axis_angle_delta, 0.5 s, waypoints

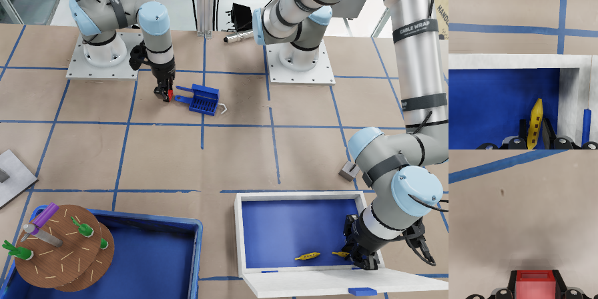R 202 -124 20, 0 0 -100, -97 26 0, 39. L 745 372 64, 17 1 -99, 99 2 17, 20. Camera 878 10 813, -50 6 -86, 2 100 6

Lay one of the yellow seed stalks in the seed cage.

right position: 0.0 0.0 0.0; gripper: 0.0
left position: 0.0 0.0 -0.2; gripper: 0.0
